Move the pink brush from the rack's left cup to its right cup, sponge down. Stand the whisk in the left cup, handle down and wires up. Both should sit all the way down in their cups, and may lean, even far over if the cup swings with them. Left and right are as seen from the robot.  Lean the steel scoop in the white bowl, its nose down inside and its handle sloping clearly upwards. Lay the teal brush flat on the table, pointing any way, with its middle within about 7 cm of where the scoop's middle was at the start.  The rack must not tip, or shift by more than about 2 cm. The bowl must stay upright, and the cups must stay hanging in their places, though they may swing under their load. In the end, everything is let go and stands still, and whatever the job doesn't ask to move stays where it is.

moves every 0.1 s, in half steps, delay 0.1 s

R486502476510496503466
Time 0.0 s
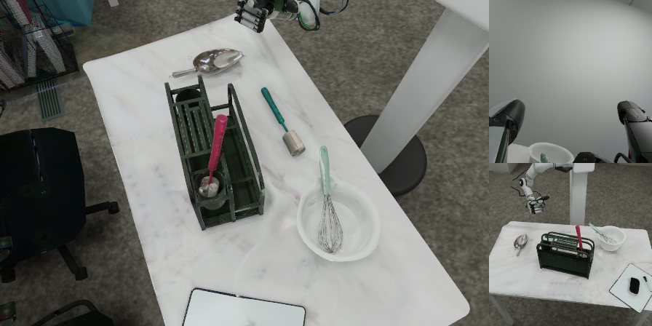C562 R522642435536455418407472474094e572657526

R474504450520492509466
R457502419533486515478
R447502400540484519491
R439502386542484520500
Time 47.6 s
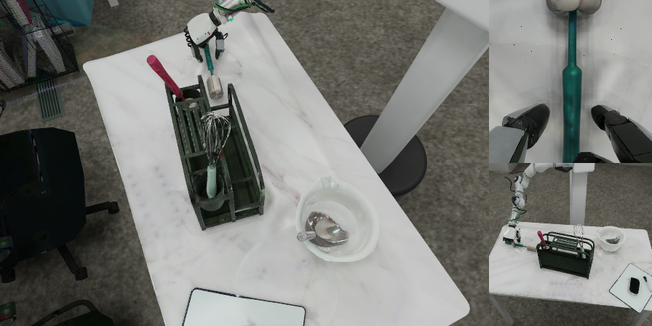C562 R471726479503600492402501480044e564651530

R511412497500500500505
R517414494501498503505
R520418493501498503505
R518438492500500500505
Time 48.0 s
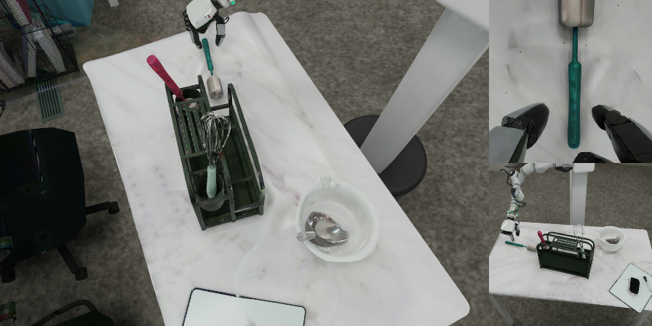C562 R474710478502600491402500480045e562641537

R512454495502500501505
R507478500
R502492501
hold
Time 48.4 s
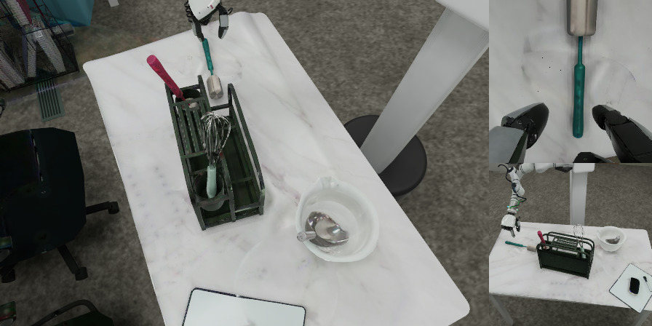C562 R476702477502600492402500480045e561635540

hold
hold
hold
hold
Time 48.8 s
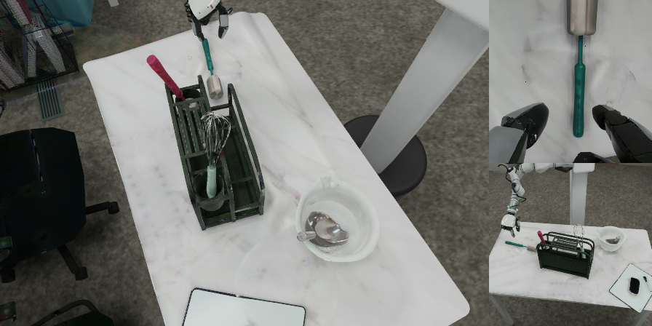C562 R476702477502600492402500480046e561635540

hold
hold
hold
hold
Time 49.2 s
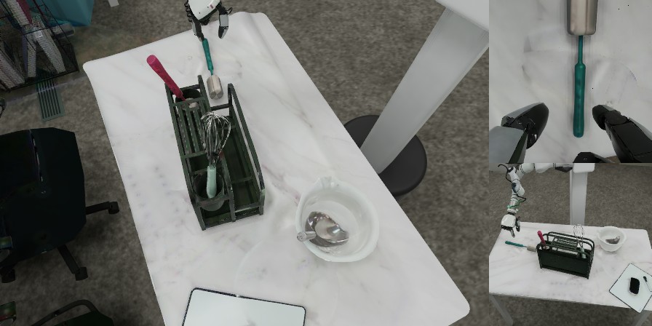C562 R476702477502600492402500480046e561635540

hold
hold
hold
hold
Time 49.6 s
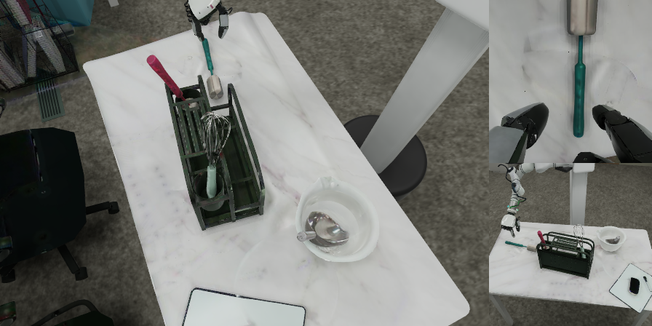C562 R476702477502600492402500480046e561635540

done
